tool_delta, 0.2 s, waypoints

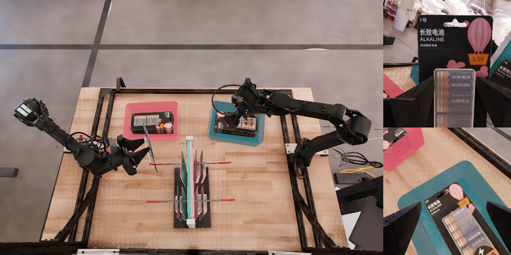R 159 886 489, -48 81 34, 66 8 75, 79. L -181 787 300, 88 -6 47, 39 -48 -79, 50. Camera 1026, -1 91 42, 100 1 0

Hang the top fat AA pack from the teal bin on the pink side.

R493502502502493491501 L496508489492497506459
